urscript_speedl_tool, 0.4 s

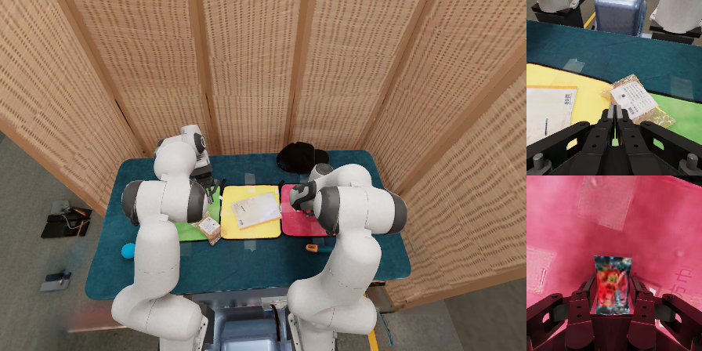R 241 1189 575, -3 100 -3, -96 -3 -28, 39. L -219 1077 560, 25 66 -71, -94 0 -33, 1. Camera 1208, 1 84 54, 100 -2 0

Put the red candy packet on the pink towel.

speedl(in_tool([-0.001, -0.001, 0.000, 0.00, 0.00, -0.01]), a=5) # right
rq_move(255) # right
speedl(in_tool([0.000, 0.000, 0.000, 0.00, 0.00, 0.00]), a=5) # left
rq_move(254) # left
